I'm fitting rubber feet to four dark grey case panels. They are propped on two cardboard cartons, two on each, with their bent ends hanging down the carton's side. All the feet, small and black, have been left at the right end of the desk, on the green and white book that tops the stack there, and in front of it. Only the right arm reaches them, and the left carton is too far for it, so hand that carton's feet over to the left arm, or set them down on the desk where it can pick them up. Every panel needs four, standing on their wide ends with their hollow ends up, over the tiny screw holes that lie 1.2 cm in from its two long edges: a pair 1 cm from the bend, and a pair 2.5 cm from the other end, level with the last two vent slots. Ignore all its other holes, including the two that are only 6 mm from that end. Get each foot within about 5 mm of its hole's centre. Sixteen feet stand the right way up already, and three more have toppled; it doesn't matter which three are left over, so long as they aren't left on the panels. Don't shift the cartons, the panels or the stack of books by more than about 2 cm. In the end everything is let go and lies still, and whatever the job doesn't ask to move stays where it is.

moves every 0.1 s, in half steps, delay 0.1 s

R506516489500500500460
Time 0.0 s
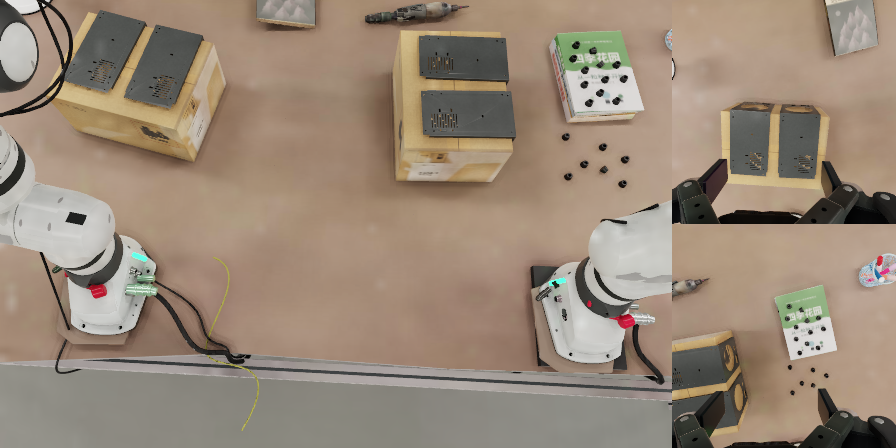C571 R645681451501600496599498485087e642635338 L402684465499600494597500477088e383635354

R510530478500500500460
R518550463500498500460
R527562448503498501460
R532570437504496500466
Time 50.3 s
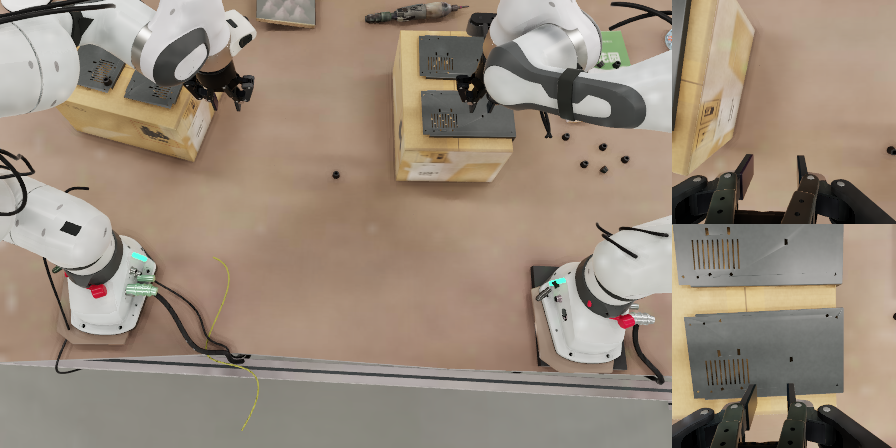C571 R579744398502600500600498497032e637632303 L446752402500600501600500496045e382630318

R592502490 L573538491
R592504490 L573538491
R591506493 L571538491
R591512496 L571540491
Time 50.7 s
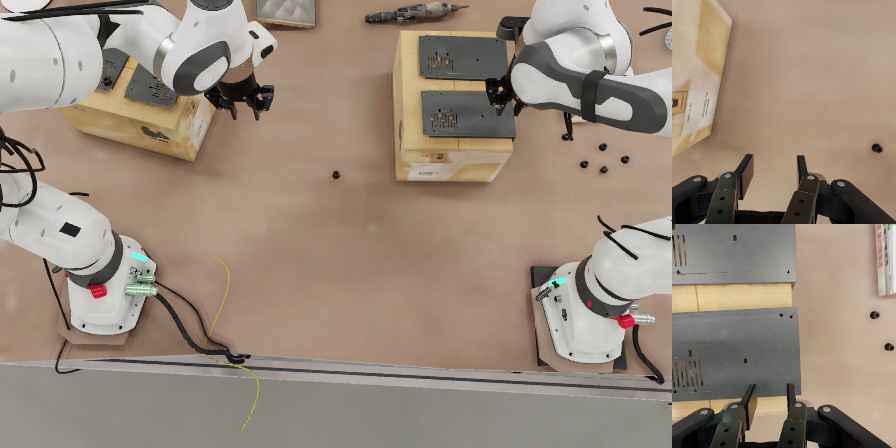C571 R594746397502600499600498497032e640632298 L456756399501600500600499497045e386630323

R591516498 L569540492
R590520500 L568542495
R591524502505500502500 L568542495
R589528503507500501500 L570544494
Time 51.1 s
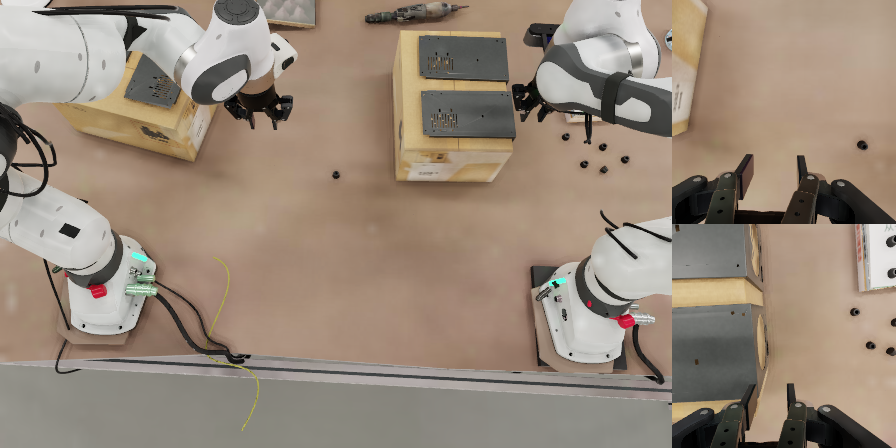C571 R607749396501600497600499497032e641633294 L465761396501600499600499497045e390631329

R588528504507498501500 L570542494
R588534504507498501500 L569544492
R586536504507498501500 L571546491
R584538505 L569546492
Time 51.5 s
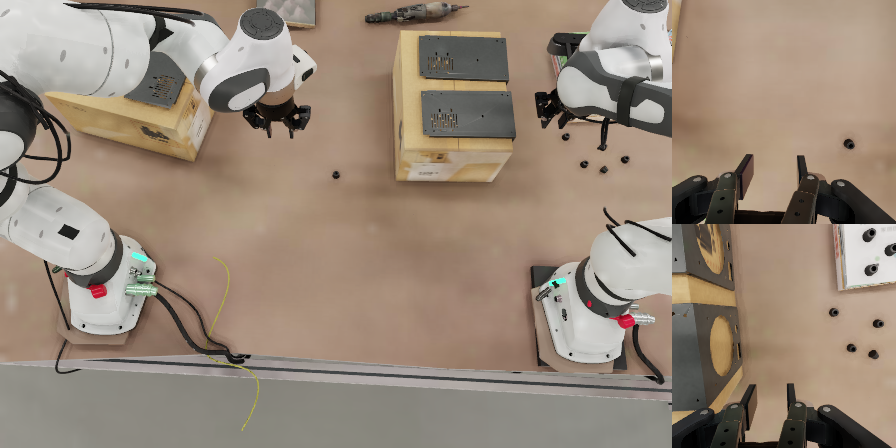C571 R621755395500600497600500497032e642633293 L474766394500600499600500497045e394632336

R581544504 L571548491
R581548504 L571548491
R578552506 L571548491
R577558509 L571550491
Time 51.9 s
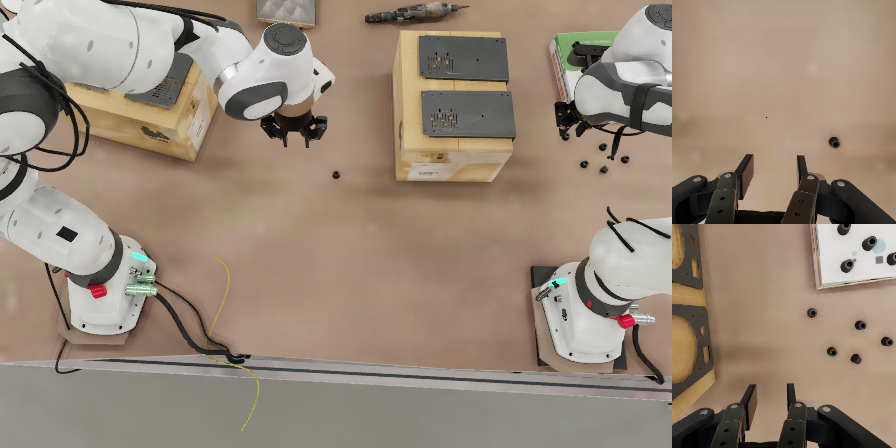C571 R633762394500600499600500497032e642633294 L482772391500600500600500497045e400635344

R577564509 L569552492
R575566510 L568552495
R573570510 L566556496
R571572511 L565558498
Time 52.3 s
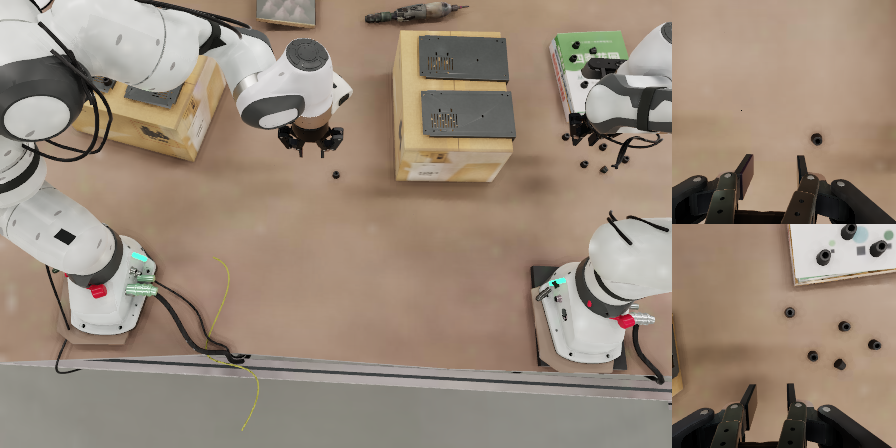C571 R643771393499600500600501497032e643632301 L491778387500600499600500497045e405639350

R565574512 L559560499
R556572512 L554558502
R547562511 L544552504
R536554512 L535546508
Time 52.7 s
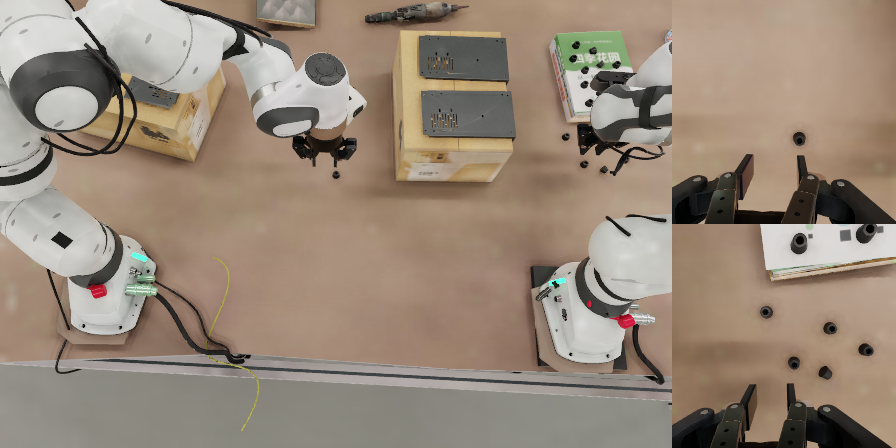C571 R651781392499600500600501497032e644631312 L497785385499600499600501497045e412643355

R531544514 L529540511
R527536516 L525534511
R524530518 L521528512
R520524519 L518526511
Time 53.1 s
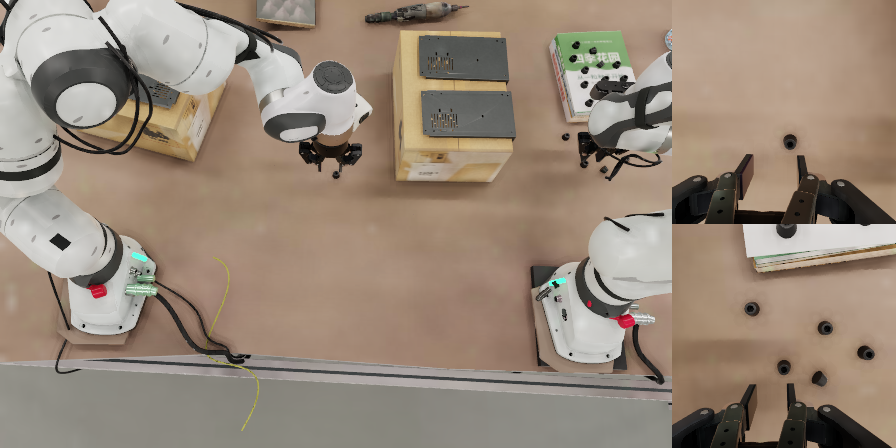C571 R654788391500600499600500498032e645632321 L500789384499600498600501497045e415647358

R518522520 L517524512
R516520521 L514524511
R515518522 L514522511
R514516520 L512520512
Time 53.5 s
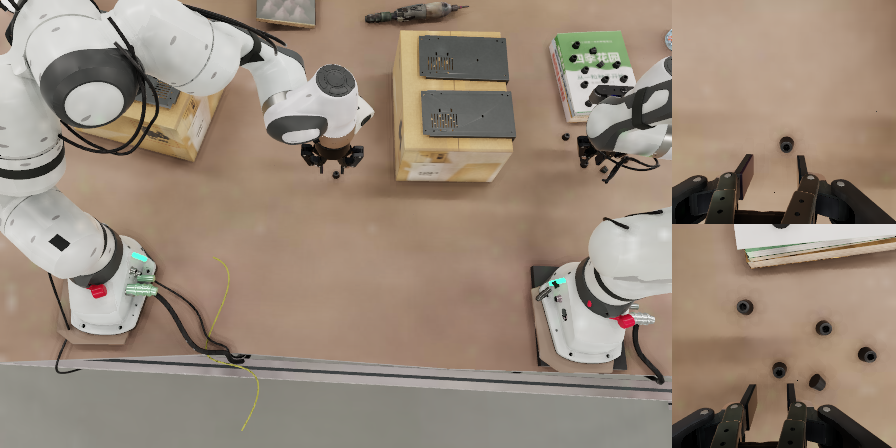C571 R655791391500600499600500498032e645632325 L501792384499600498600501497045e417648359

R512516521 L512518512
R510510522 L511516510
R510506522 L511512510
R508502523 L509510511
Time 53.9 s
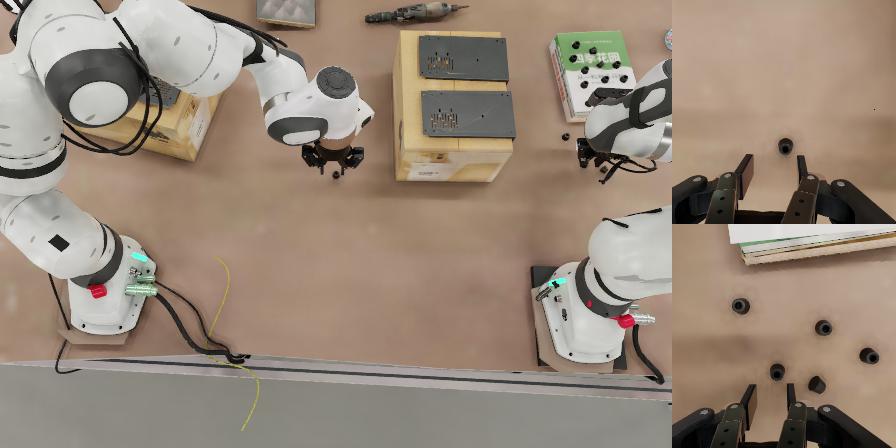C571 R656793391500600499600500498032e645633328 L501793384499600498600501497045e418649360

R508500523 L509508511
R508500523 L510508513
R508500523 L509508509
R507500519 L507508506
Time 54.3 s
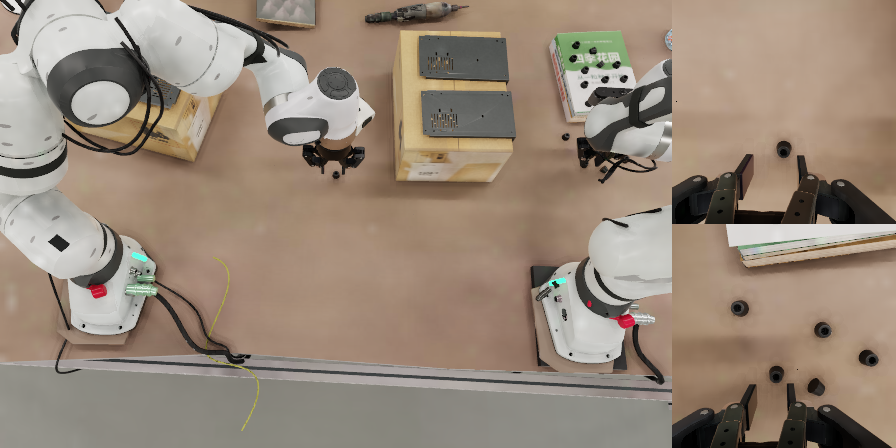C571 R656793392500600499600500498032e645633329 L502794385499600499600501497045e418649360

R503502512 L503506503
R501502506
hold
hold
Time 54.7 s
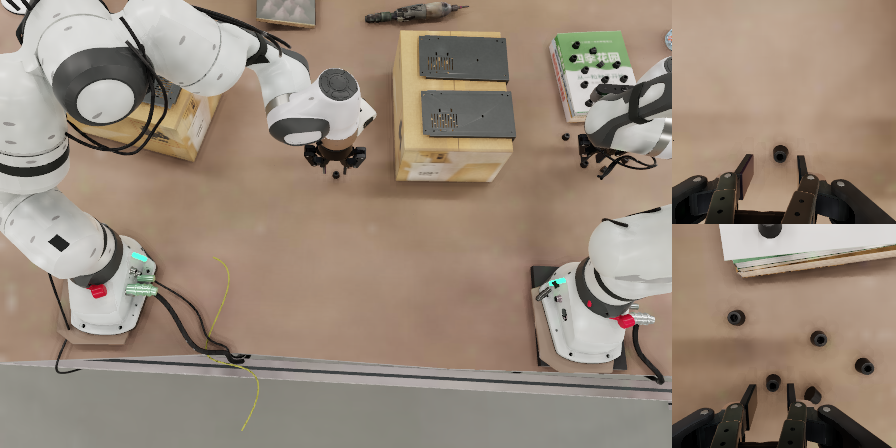C571 R657793394500600500600500497032e645633330 L503795386500600499600500497045e419650361

L500496500
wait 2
L497498499
L497498499
L497498499
L497498499
L497498499
L497498499
L497498499
L497498499
L497498499
L496498500
L496498500
R499508498 L497508499
R499516498 L500516500
R499522498 L502520499
R499528498 L504526498
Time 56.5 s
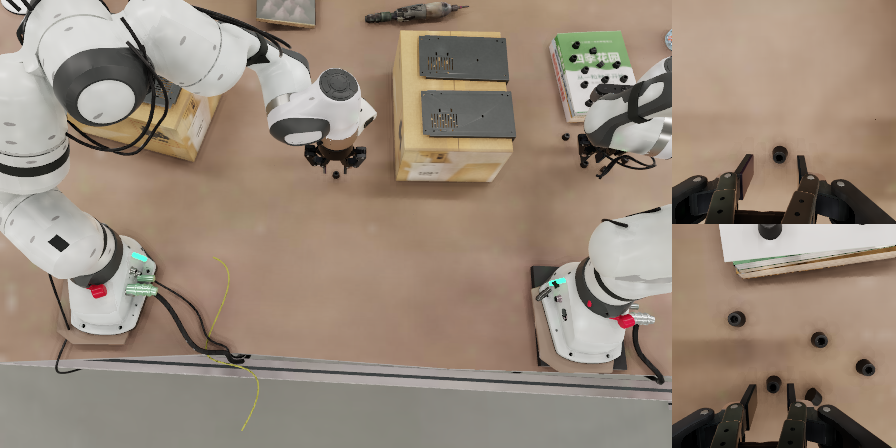C571 R657793394500600501600500497032e645634331 L503795386499600500600501497045e419651361

R500532496 L505530497
R499532498 L506532499
R499530498 L509532500
R497528499 L509530500
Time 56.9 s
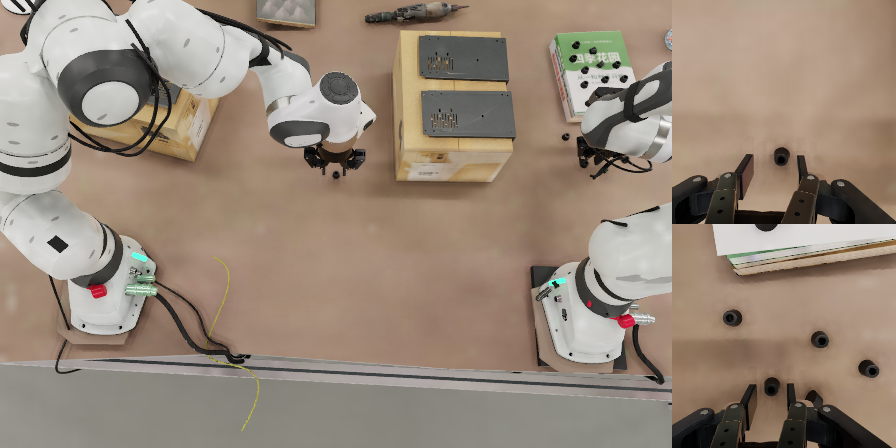C571 R657796393500600501600501497032e645634334 L502797386499600500600501497045e420651361

R496524502 L512526501
R497520503 L512524501
R497516503 L512520501
R498514505 L512516503
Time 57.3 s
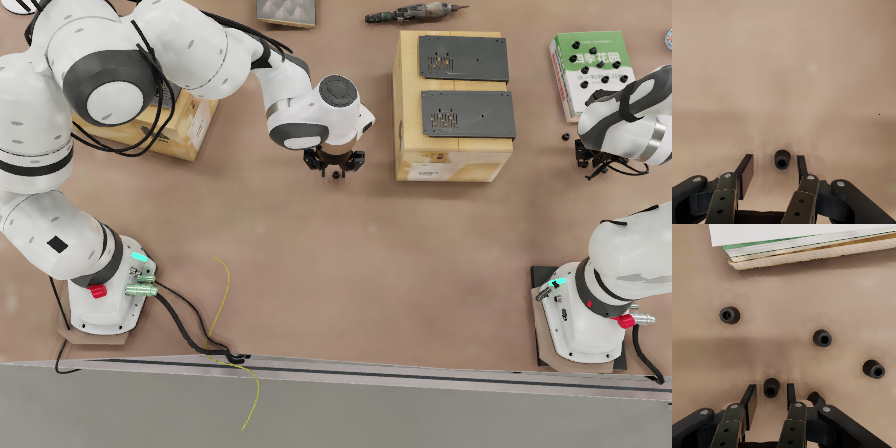C571 R657798393500600501600500497032e645635337 L502799386499600500600501497045e421652362

R498512505 L512514503
R498512505 L512514503
R500510504 L512514503
R502508504 L512512501
